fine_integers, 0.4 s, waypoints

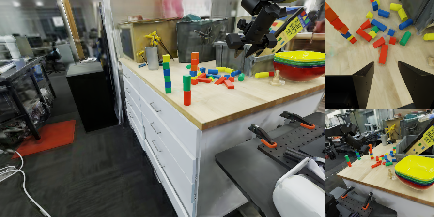R 398 -9 159, 56 -14 -82, -32 -95 -6, 46. Camera -100 582 295, 82 -34 -47, -42 -91 -7
39831,-911,15944,29146,-5055,9347,4561

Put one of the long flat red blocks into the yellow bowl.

44828,-1641,6866,28209,-8368,6461,4414
